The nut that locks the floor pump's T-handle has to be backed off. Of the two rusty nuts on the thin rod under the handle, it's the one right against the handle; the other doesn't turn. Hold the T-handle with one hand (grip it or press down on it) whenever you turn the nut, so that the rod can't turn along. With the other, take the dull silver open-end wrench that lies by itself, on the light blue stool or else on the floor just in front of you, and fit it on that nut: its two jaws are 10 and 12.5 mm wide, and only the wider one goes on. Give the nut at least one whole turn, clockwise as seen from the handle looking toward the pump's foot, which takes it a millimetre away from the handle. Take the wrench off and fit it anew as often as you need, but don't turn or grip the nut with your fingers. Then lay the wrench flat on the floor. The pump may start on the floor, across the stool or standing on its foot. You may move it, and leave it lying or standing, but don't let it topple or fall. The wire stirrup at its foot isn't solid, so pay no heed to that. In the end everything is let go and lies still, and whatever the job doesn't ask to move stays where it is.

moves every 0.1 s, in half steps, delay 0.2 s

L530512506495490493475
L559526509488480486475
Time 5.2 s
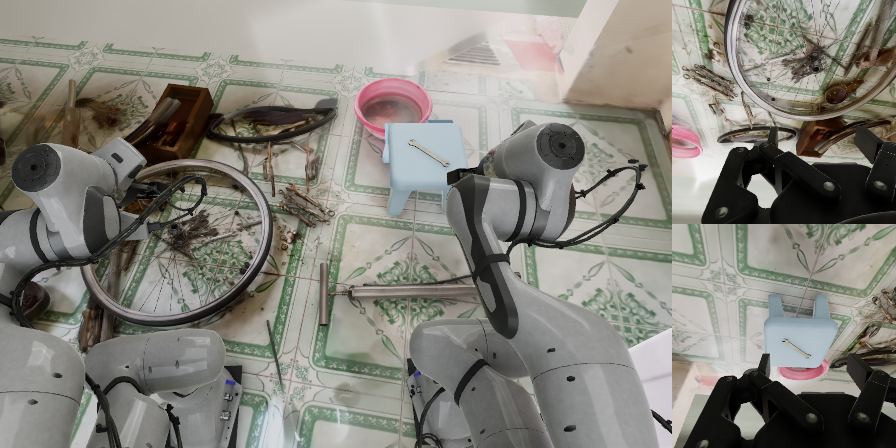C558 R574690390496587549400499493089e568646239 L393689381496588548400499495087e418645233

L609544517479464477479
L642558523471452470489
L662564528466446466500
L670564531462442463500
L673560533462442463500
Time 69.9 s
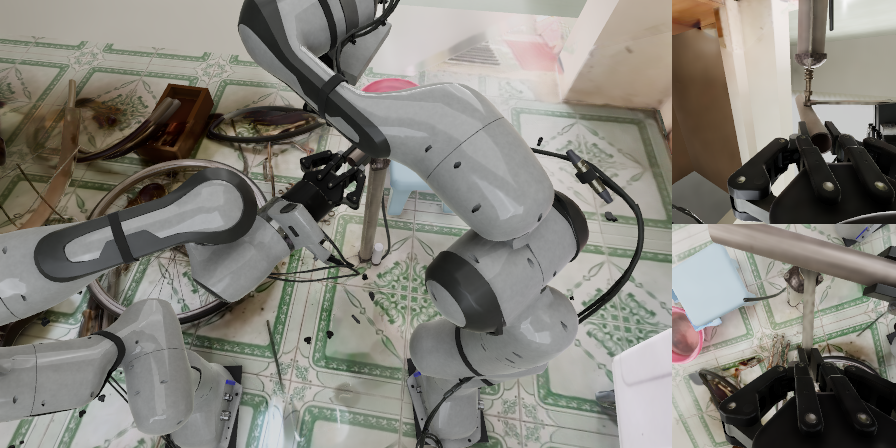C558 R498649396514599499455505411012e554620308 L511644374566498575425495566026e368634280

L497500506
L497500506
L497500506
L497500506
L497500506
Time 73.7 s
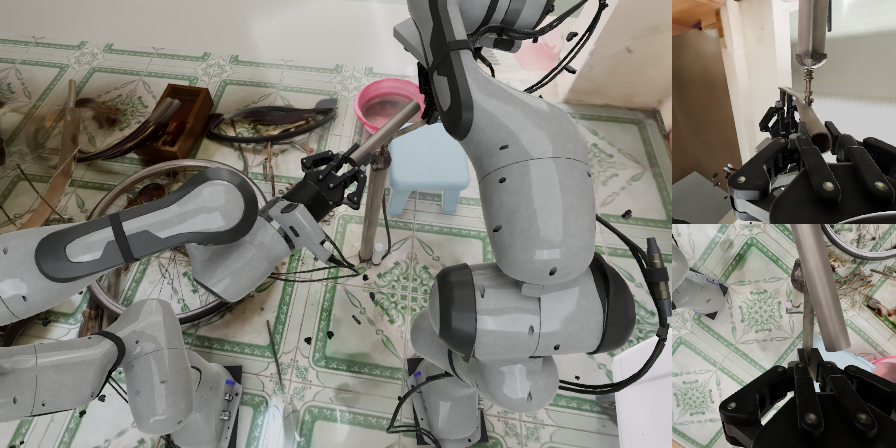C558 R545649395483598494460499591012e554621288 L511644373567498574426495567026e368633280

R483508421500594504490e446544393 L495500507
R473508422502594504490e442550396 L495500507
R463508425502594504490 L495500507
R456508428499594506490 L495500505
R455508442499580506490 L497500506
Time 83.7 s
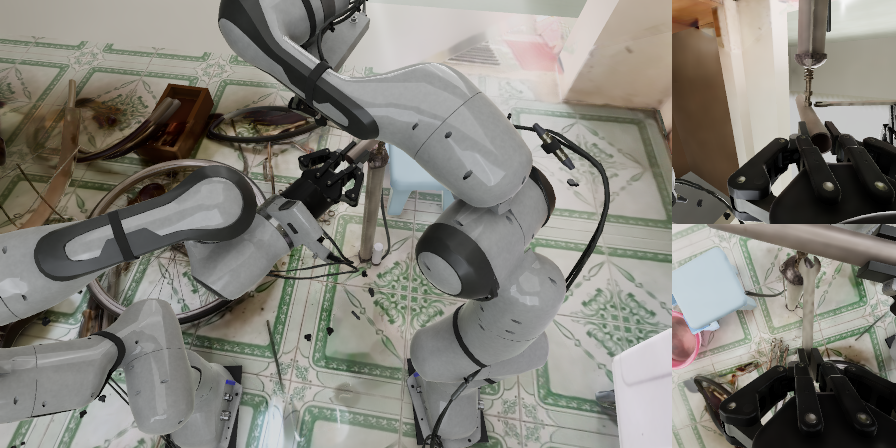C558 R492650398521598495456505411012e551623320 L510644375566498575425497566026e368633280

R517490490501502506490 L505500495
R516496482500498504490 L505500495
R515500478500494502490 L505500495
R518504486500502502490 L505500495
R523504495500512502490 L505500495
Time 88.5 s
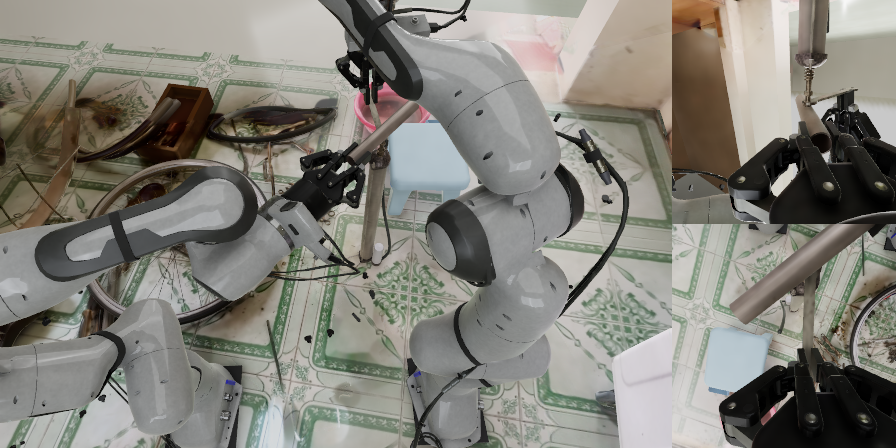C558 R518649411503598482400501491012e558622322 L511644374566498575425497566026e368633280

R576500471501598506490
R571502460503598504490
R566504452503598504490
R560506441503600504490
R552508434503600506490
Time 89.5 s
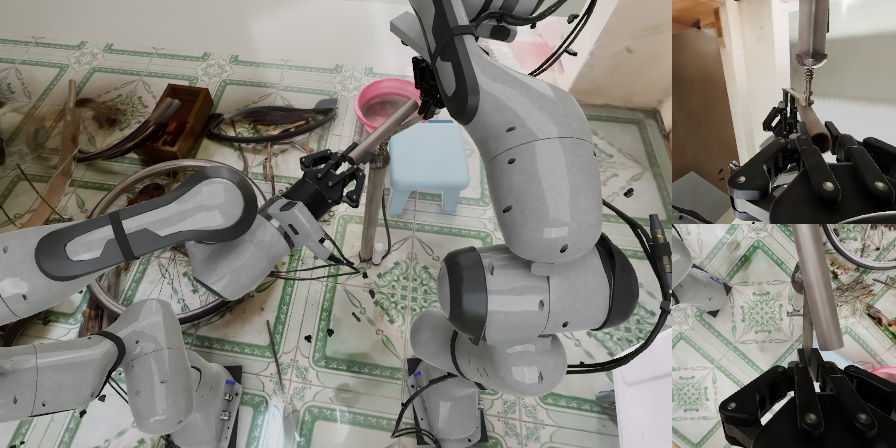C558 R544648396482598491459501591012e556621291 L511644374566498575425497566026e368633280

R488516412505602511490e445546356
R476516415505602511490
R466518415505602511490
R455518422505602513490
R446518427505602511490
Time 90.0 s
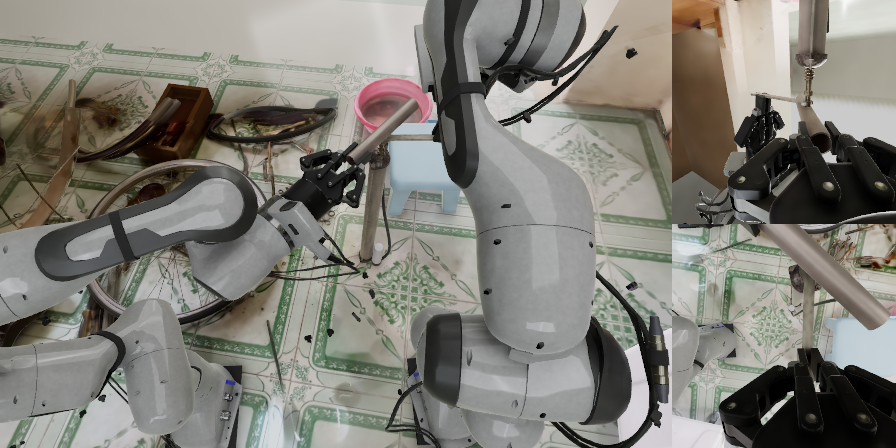C558 R546648382481598503512500599012e549626272 L511644374566498575425497566026e368633280

R437518434505602511490
R431518441505600511490
R433516456505586511490
R438516466503574510490 L502500496
R452514482503548510490 L502500496
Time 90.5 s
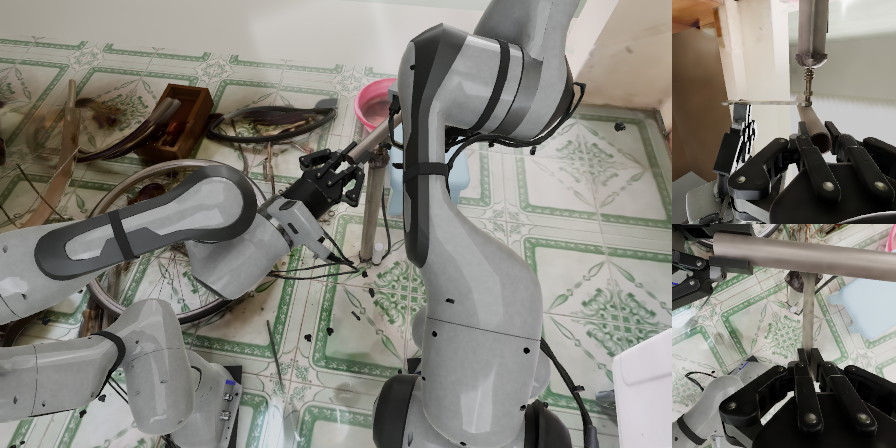C558 R540649369485598516565498576012e536638258 L510644375566498575425497566026e368633280

R464514496501530512490 L502500496
R473514503501516512490 L502500496
R477512505499510512490 L502500496
R479512508499508512490 L502500496
R479512508499508512490 L502500496
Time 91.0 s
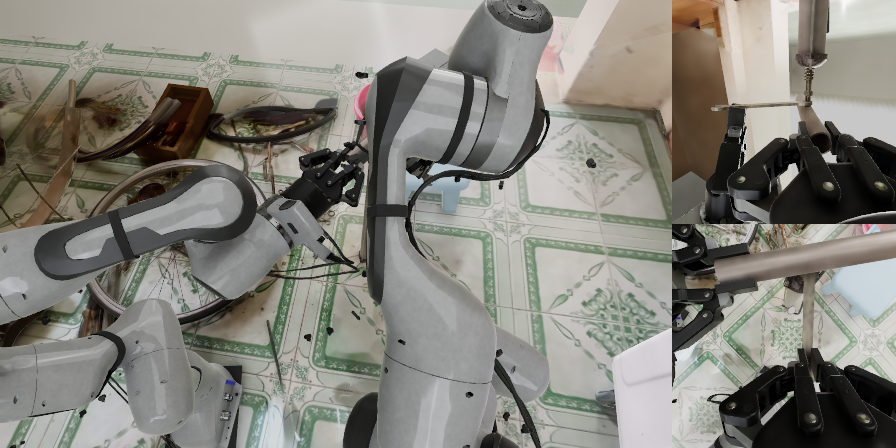C558 R536649366489597520577496563012e528645253 L510644375566498575425497566027e368633280

R481510506499506510490 L505500495
R485508504499504506490 L507500491
R490506503 L510500487
R492504501 L510500487
R494504501 L510500487
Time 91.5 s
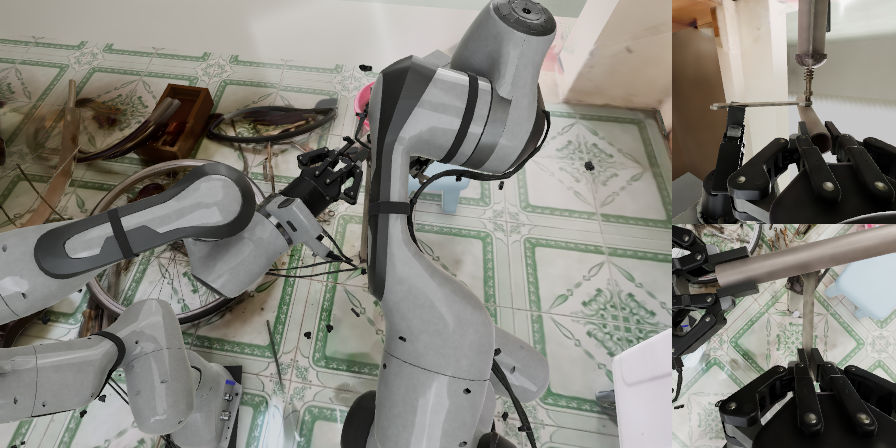C558 R535650366484597520580500560012e528645254 L509644376565499576424497565027e368633280

R494504501 L510498487
R494504501 L510498487
R494504501 L510498485
R494504501 L510498485
R494504501 L510498485
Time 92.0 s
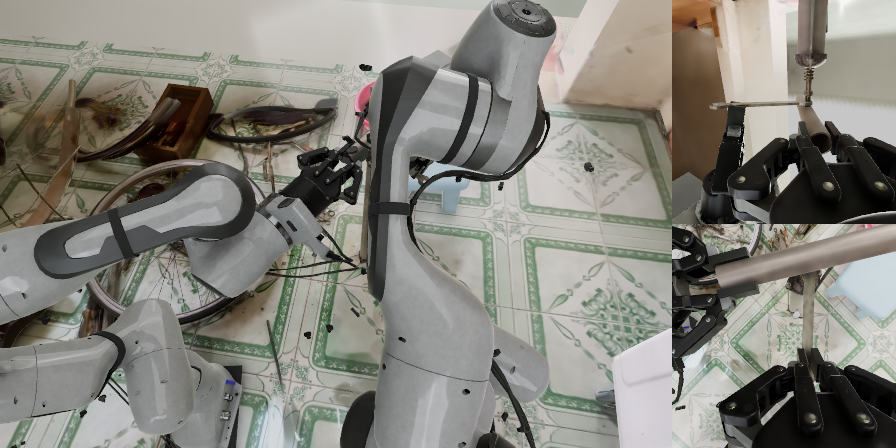C558 R534650366484597520580501560012e528645254 L509644376565499576424497565027e368633280

R494504501 L510498485
R494504501 L510498485
R494504501 L510498485
R494504501 L510498485
R494504501 L510498485
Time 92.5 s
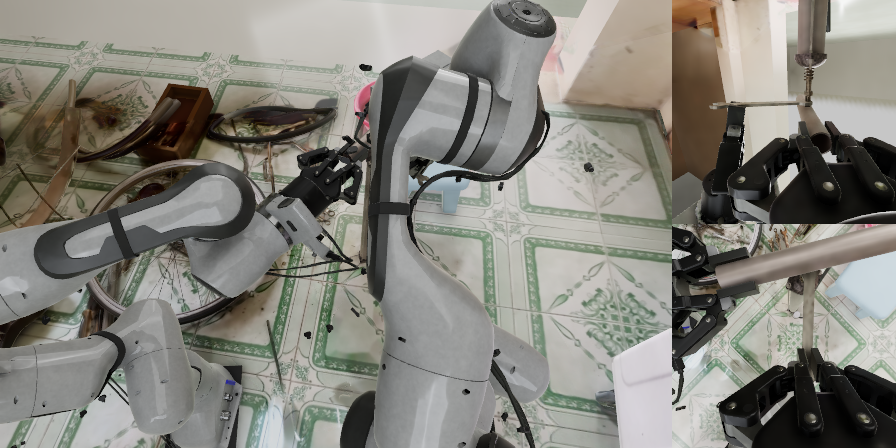C558 R534650366484597520580501560012e528645254 L509644376565499576424497565027e368633280

R494504501 L510498485
R494504501 L510498485
R494504501 L510498485
R494504501 L510498485
R494502501 L510498485
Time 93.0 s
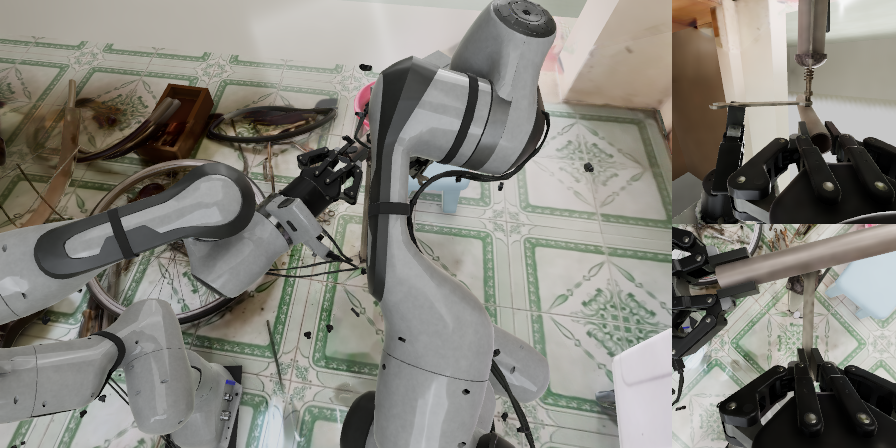C558 R534650366484597520580501560012e528645254 L509644376565499576424497565027e368633280

R494502501 L510498485
R494502501 L510498485
R496502502 L510498485
R496502502 L510498485
R496502502 L510498485
R496502502 L510498485
R496502502 L510498485
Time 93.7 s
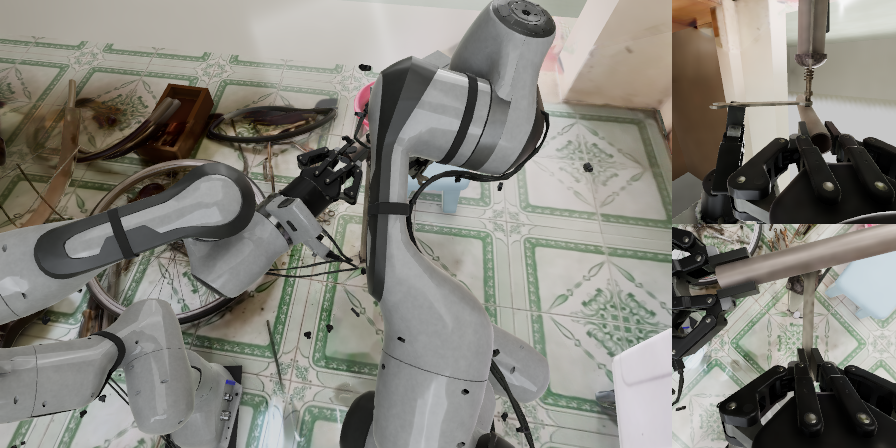C558 R534650366484597520580501560012e528645254 L509644376565499576424497565027e368633280

R496502502 L510498485
R496502502 L510498485
R496502502 L512498485
R496502502 L512498485
R496502502 L512498485
R496502502 L512498485
R496502502 L512498485
R496502502 L512498485
R512508503504486502490 L512498485
R526512505509474507490 L512498485
R532512500509476507490 L512498485
R533512492507482505490 L510498485
R534504486506488503490 L509500489
R536498484506494501490 L507500491
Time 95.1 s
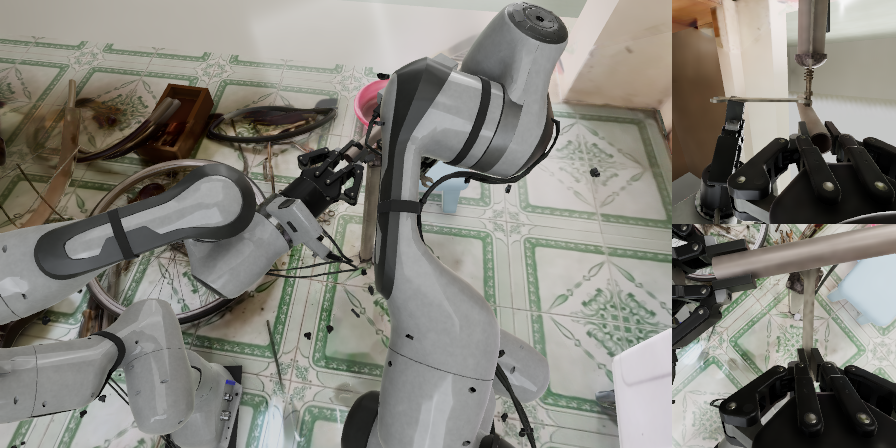C558 R537653366479596520575503566012e528645253 L510644375565498576424497565026e368633280

R542496483506496499490 L507500491
R545498479506496497490 L505500495
R571516476504494497490 L502500496
R596532473503490494490 L502500496
R615574496503484492490 L502500496
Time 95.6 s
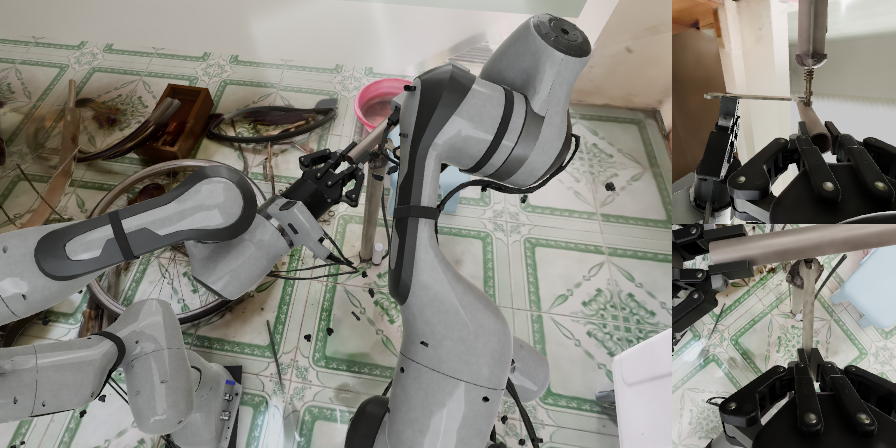C558 R542654364477595521573503568012e529646251 L510644375566498575425496566026e368633280

R620608521501478492490
R616636544501474490490
R610650556499472490490
R605652561499470490490 L500500504
R605650563499468492490 L497500510498500498490
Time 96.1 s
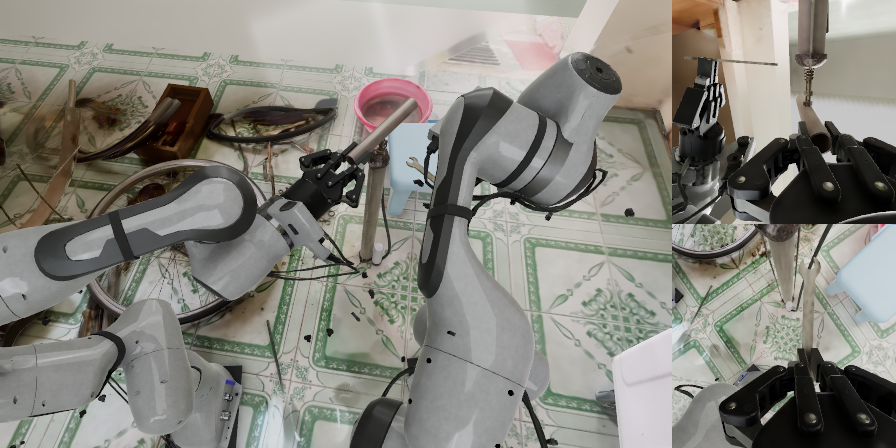C558 R558672368476595519566501575012e531644252 L511644374566498575425496566026e368633280

R603648563499468492490 L492500517
R603648563497466492490 L487500527494500497490
R606648557497466492490 L484500532495500495490
R609650549495466491490 L484500536493502495490
R614650538495464491490 L486498531494502497490
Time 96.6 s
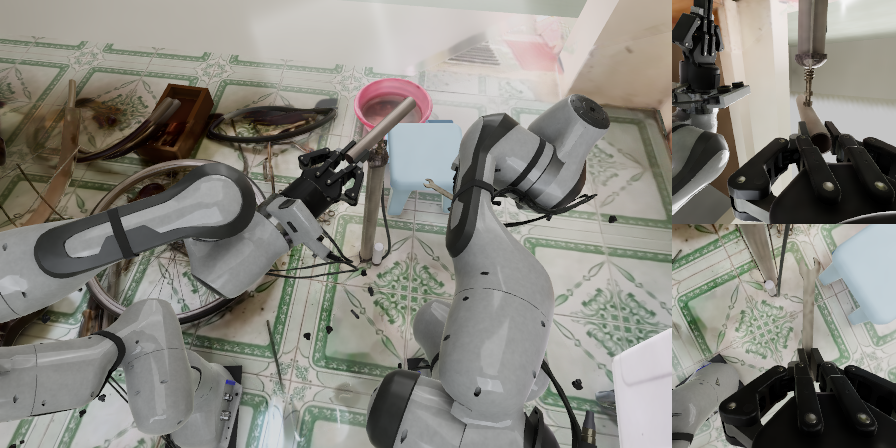C558 R574701379476596516554499584012e538635261 L509644376566499575425498566026e368634281

R620650527495464491490 L491498527494502497490
R623650519495464489490 L496498518
R627650513495464489490 L498498516
R630652510495464489490 L498498514
R632652508495464491490 L498498514
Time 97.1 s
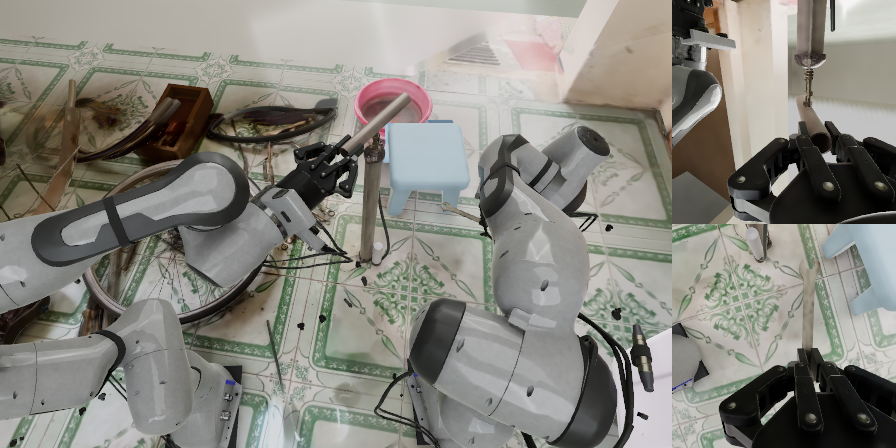C558 R593728384476597511539499592012e552624280 L508645379566500575425500566026e367634283

R628650507495464491490 L498498514
R624646509493464491490 L498498514
R609632513493466491490 L498498514
R595622515495470491490 L498498514
R577608515495474491490 L498498514
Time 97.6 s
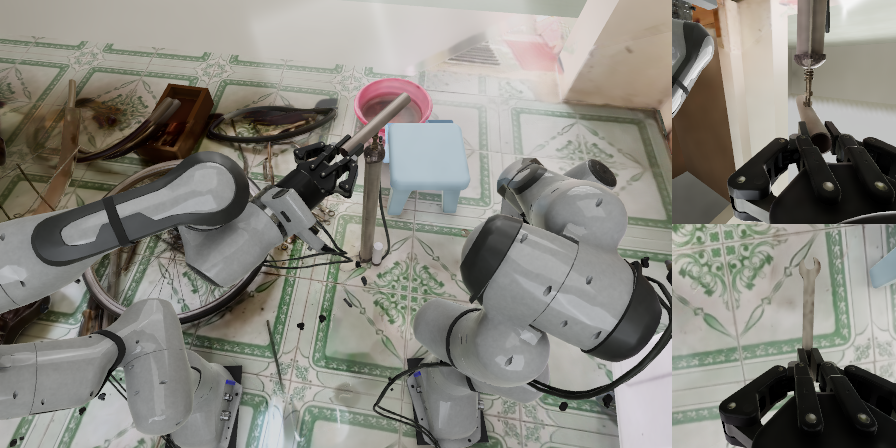C558 R613756383477597507524499597012e569620304 L508645379566500575425500566026e367634283

R563596516497478494490 L498498514
R546582516498482496490 L498498514
R539572515500486496490 L498498514
R531560514500488496490 L498498514
R527552513500488496490 L498498514
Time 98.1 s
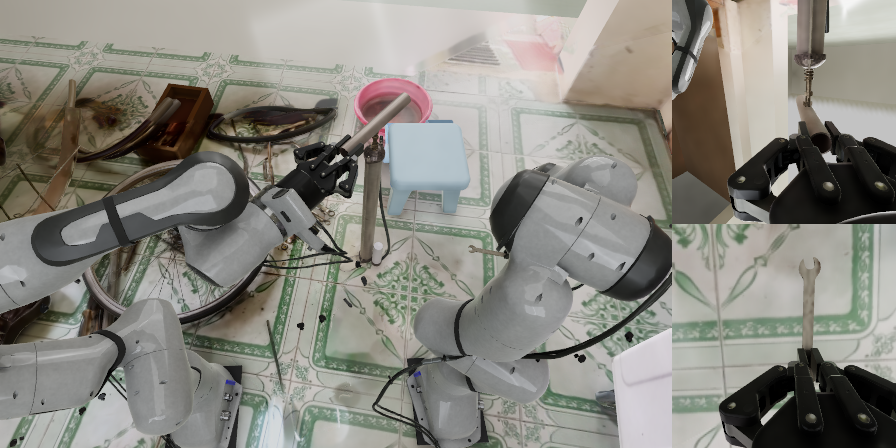C558 R619771384478597503518501598012e580622320 L508645379566500575425500566026e367634283

R523544513501488494490 L498498514
R520540515501488494490 L498498514
R518528514503488494490 L498498514
R514518516502488496490 L498498514
R514510516502490496490 L498498514
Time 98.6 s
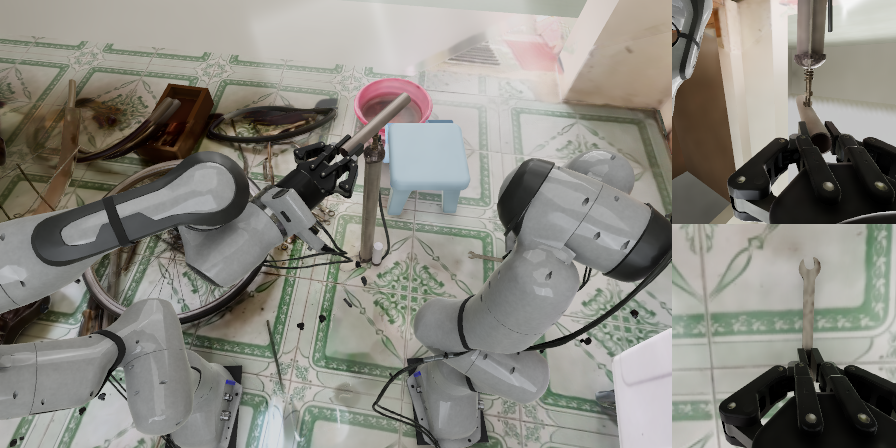C558 R621779383478598503518501598012e584625326 L508645379566500575425500566026e367634283

R514506516502490496490 L498498514
R512504516502490496490 L498498514
R512506514502488496490 L498498514
R511506511500490496490 L498498514
R507506507500494496490 L498498514
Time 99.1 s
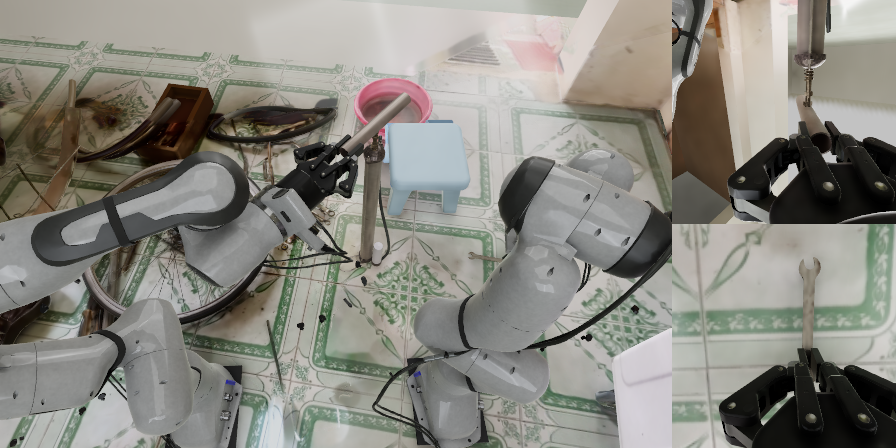C558 R622780385479598503515500599012e585626328 L508645379566500575425500566026e367634283

R504504502 L498498514
L498498514
L498498514
L498498514
L498498514
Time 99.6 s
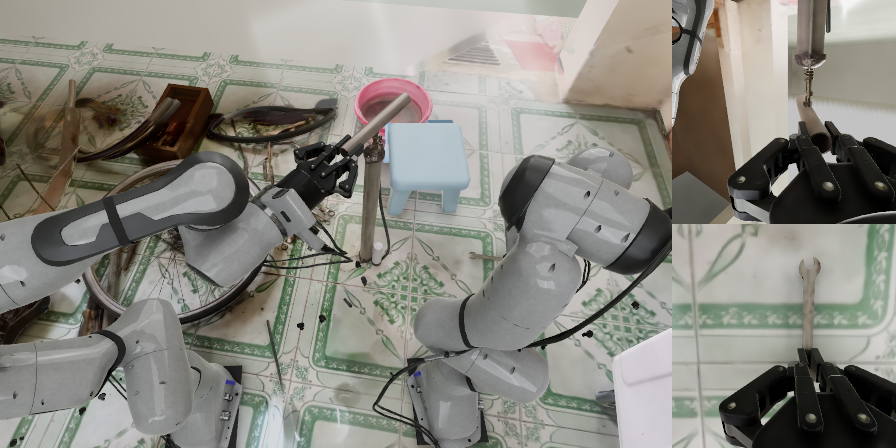C558 R622781386480598503514500599012e586627329 L508645379566500575425500566026e367634283

R500498496 L498498514
R500498496 L498498514
L498498514
L498498514
L498498514
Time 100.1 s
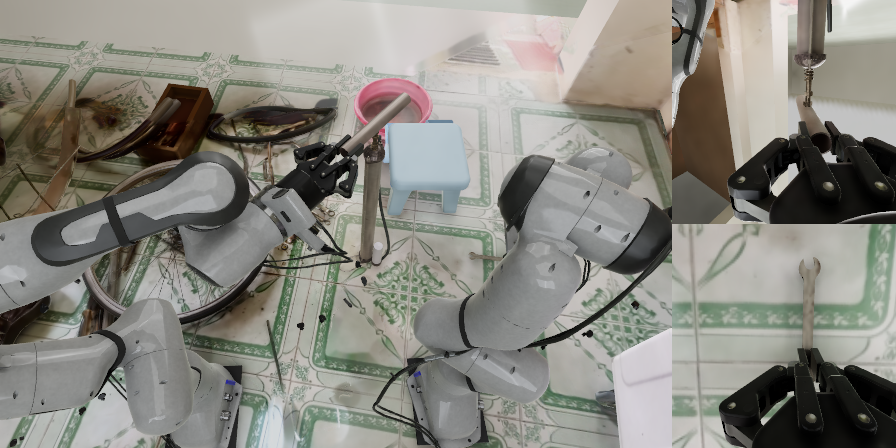C558 R622781386480598503513500599012e586627329 L508645379566500575425500566026e367634283

L498498514
L498498514
L498498514
L498498514
L498498514
L498498514
L498498514
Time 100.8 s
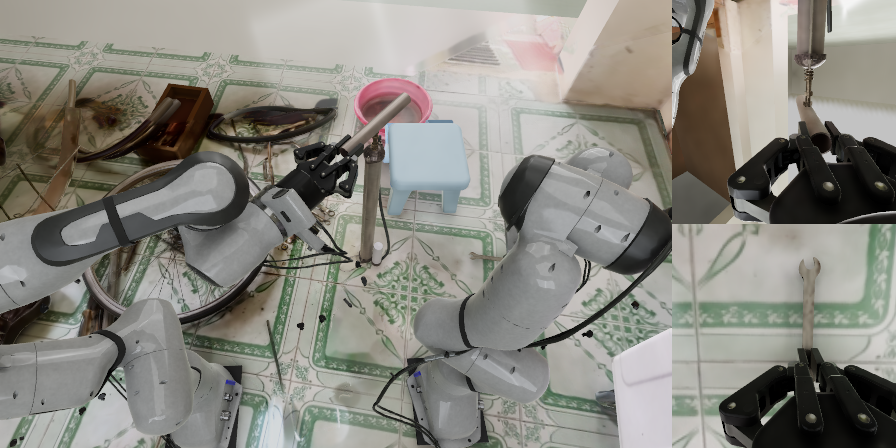C558 R622781385480598503513500599012e586627329 L508645379566500575425500566026e367634283

L498498514
L498498514
L498498514
L498498514
L498498514
L498498514
L498498514
L498498514
L498498514
L498498514
R502504502 L498498514
R502508502 L498498514
R502510502 L498498514
R500514500 L498498514
R500516502 L498498514
R500518502 L498498514
R502518504 L498498514
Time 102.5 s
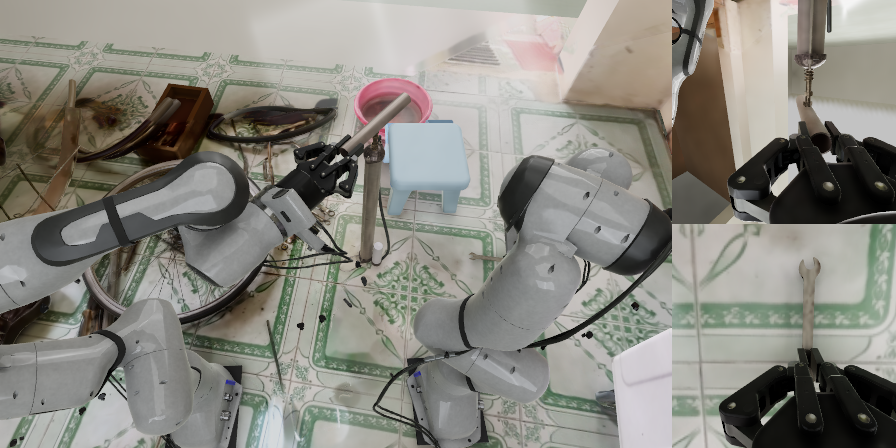C558 R622780385481598503513500599012e585626328 L508645379566500575425500566026e367634283

R502520504 L498498514
R502522504 L498498514
R501522506 L498498514
R501522506 L498498514
R499522506 L498498514
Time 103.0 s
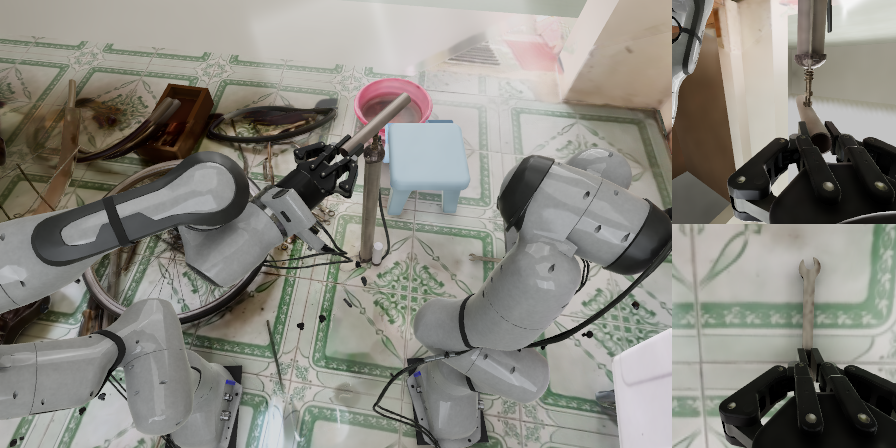C558 R622781384481598503514500599012e585627329 L508645379566500575425500566026e367634283

R499522508 L498498514
R499522508 L498498514
R499522508 L498498514
R499522510 L498498514
R499522510 L498498514
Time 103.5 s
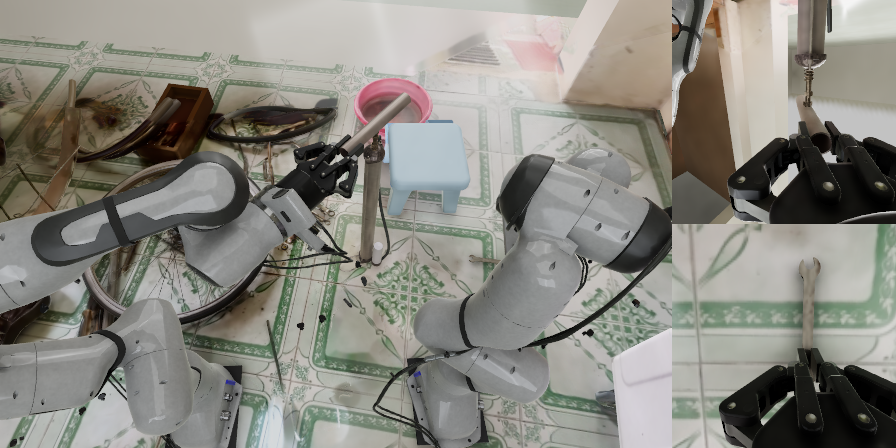C558 R622782384481598502514500599012e586627330 L508645379566500575425500566026e367634283

R499522510 L498498514
R499522512 L498498514
R499520512 L498498514
R498520514 L498498514
R498522514 L498498514
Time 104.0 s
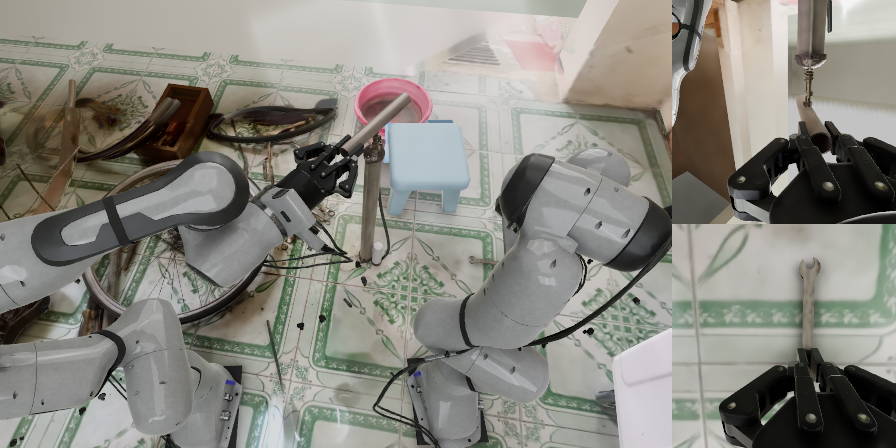C558 R623784384481598502514501599012e587628330 L508645379566500575425500566026e367634283

R498522514 L498498514
R498522514 L498498514
R498522516 L498498514
R498522516 L498498514
R498524516 L498498514
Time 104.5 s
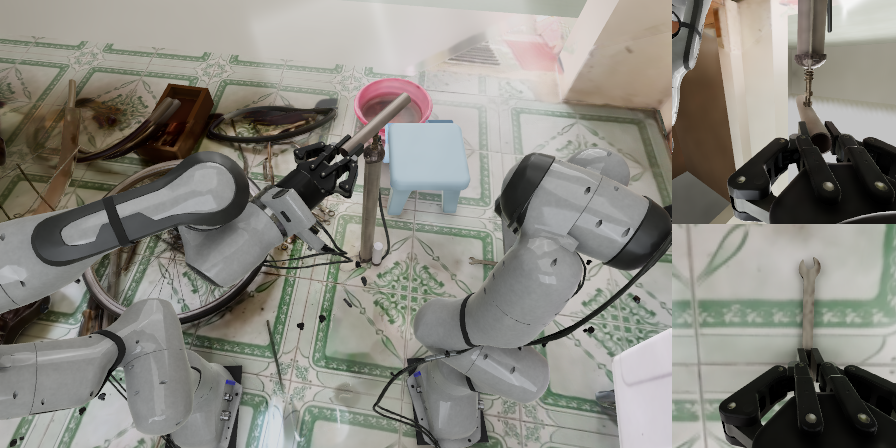C558 R623784383482598502514501599012e587628331 L508645379566500575425500566026e367634283

R498526516 L498498514
R498528516 L498498514
R498530516 L498498514
R498530516 L498498514
R500500500500500500490 L498498514
L498498514
L498498514
L498498514
R500500500500500500518 L498498514498500498539
R500498500500500500518 L498498514498500498539
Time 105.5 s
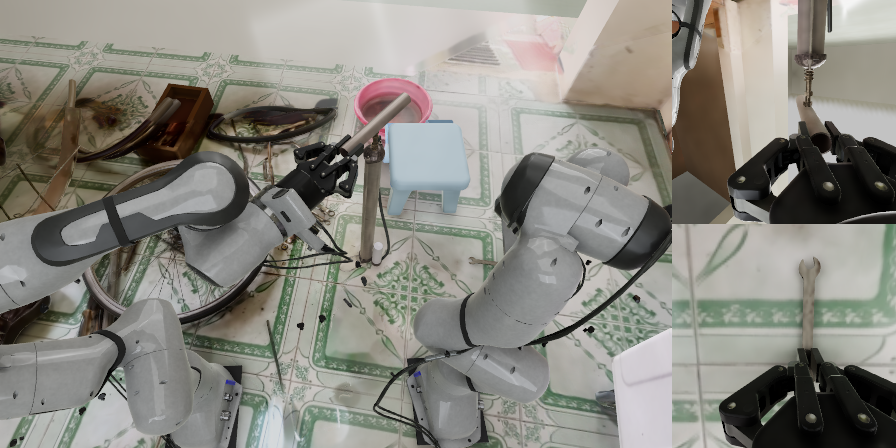C558 R623784384482598502514501599012e587628331 L508645379566500575425500566026e367634283

R500498500500500500518 L498498514498500498538
R500498500500500500509 L496486514500498496529
L495476507502498496520
R498498498 L495472505503500494510
R498476498 L487476492
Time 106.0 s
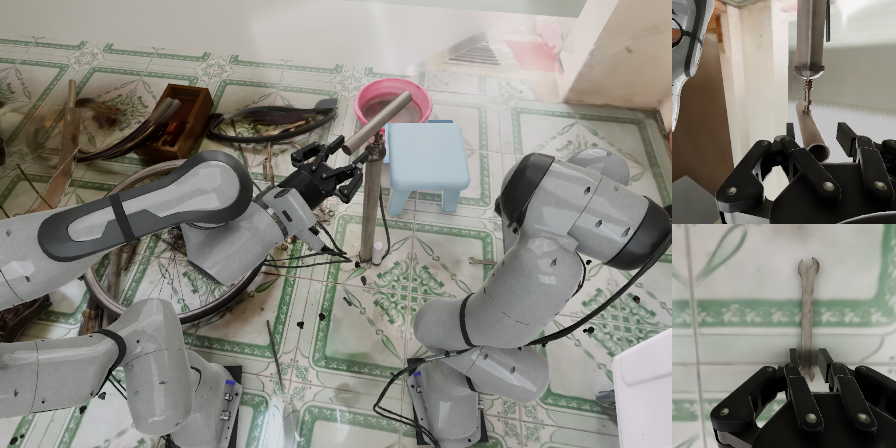C558 R623784384482598502514500599030e586627330 L508647380567502575425500567064e368633283

R498454500 L476484479
R498410500 L454490450
R494374499 L432494427
R492364497 L419500420
R491368495 L411504419504494502500
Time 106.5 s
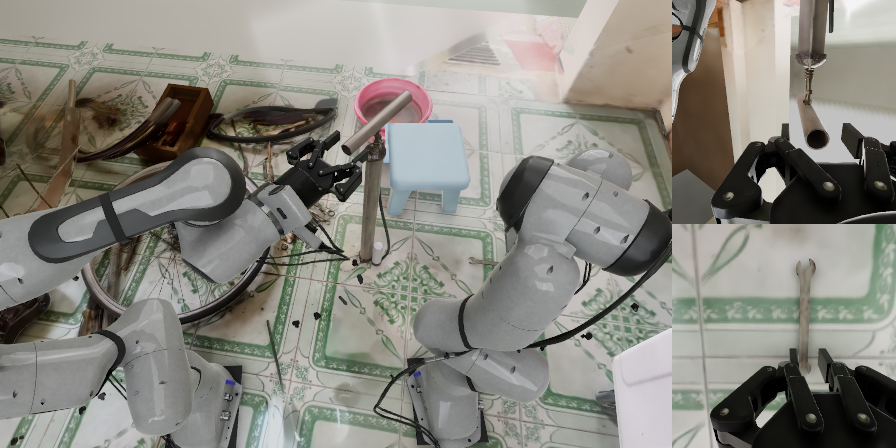C558 R624773384483599502514501599030e582624323 L505644376568501573427503568065e365637278

R489410493 L429506441506492503500
R489452491 L450510464505492505500
R489484489 L470514480505494505500
R493502491 L483516490503494506500e490520479
R497504496 L491516495503496506500
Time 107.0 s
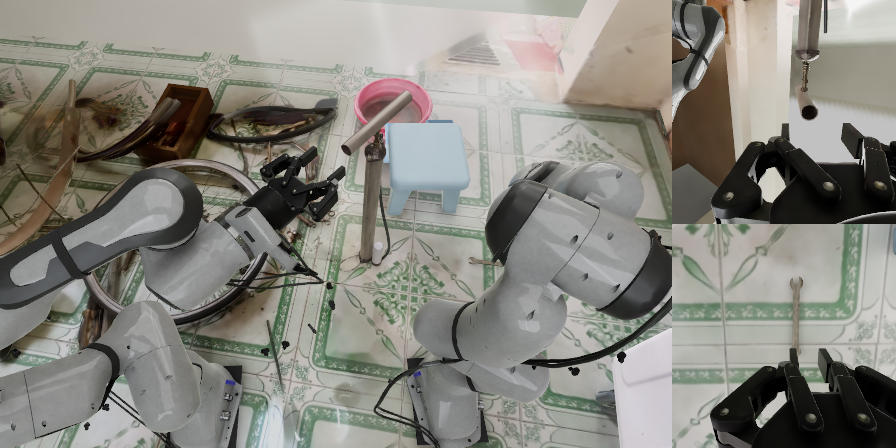C558 R623759384483598503514499599030e575620312 L496642367568499573427504568065e360644267

L490514497503496506500
R504502502 L490510499504496502500e498510486
R506500503 L490504501
R506500503 L490500501
R506500503 L494498501
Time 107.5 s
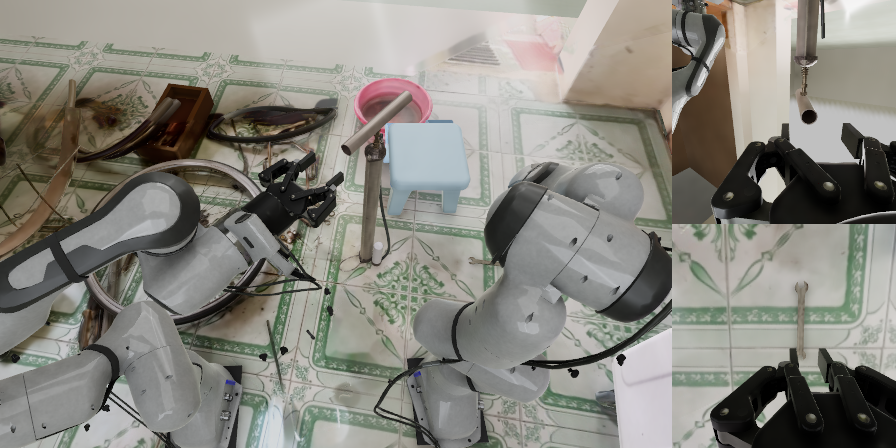C558 R622759383482598502514501599030e575620311 L495645367567500574426502567065e359646266

R505500505
R505500505
R503502504
hold
hold
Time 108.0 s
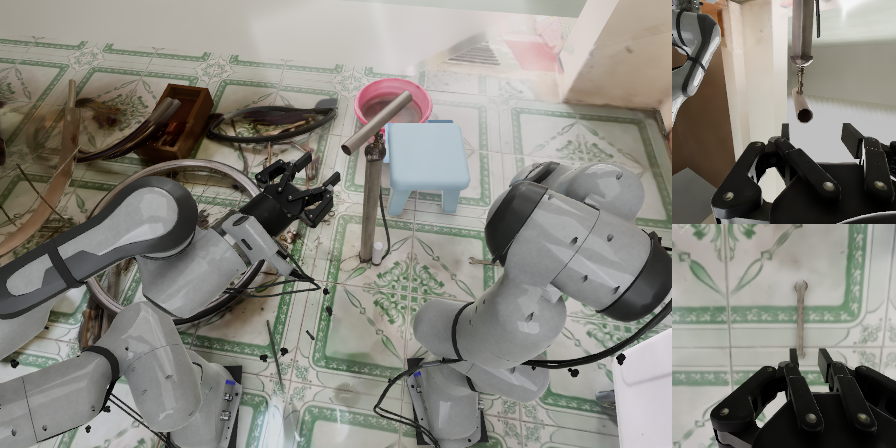C558 R623759383482598502514501599030e575620311 L495644367566499575425501566065e359647264

hold
hold
hold
hold
hold
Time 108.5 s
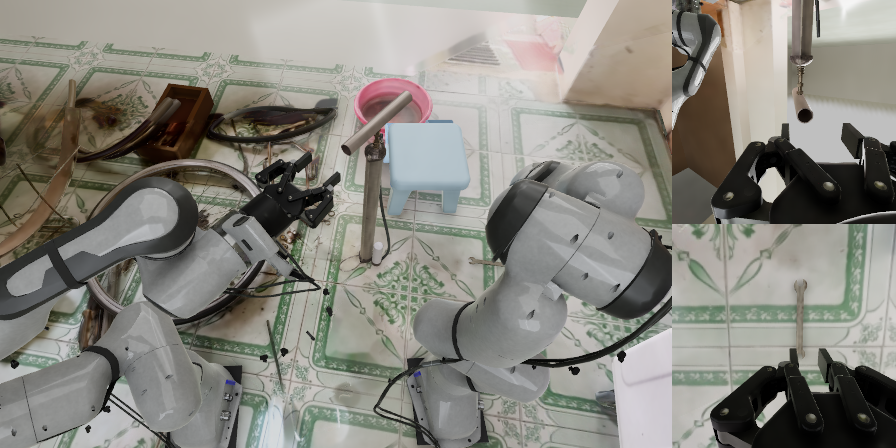C558 R623760384482598502514501599030e576620312 L495644367566499575425500566065e359647264

hold
hold
hold
hold
hold
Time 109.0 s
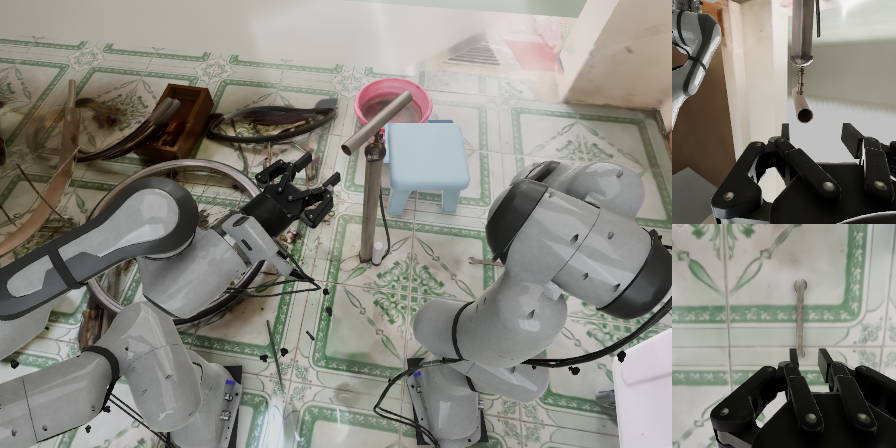C558 R623760384482598502514501599030e576620312 L495644367566499575425501566065e359647264

hold
hold
hold
hold
hold
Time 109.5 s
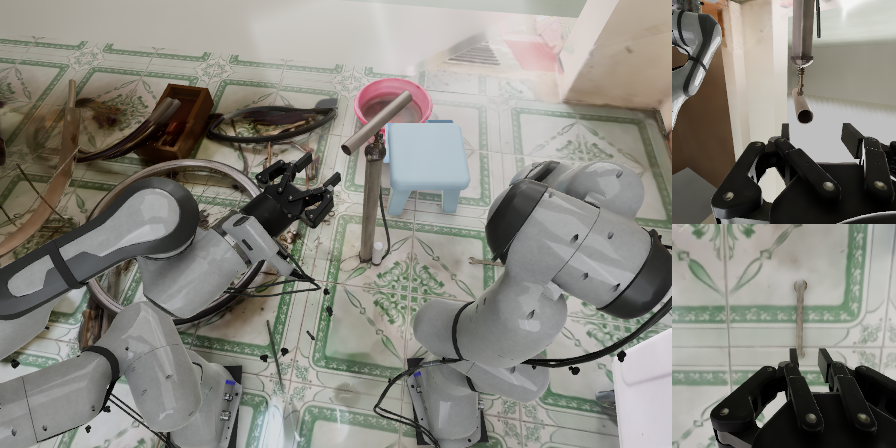C558 R623760384482598502514501599030e576620312 L495645367566499575425501566065e359646264

done
